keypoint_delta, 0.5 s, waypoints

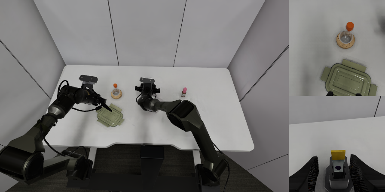R 25 824 644, 11 43 90, 99 1 -12, 38. L -235 701 455, 12 87 48, 97 1 -26, 23. Camera 910, 0 83 56, 100 0 0

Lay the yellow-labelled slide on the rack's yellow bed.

R505518526499504500508503497 L500500500496500501504500499
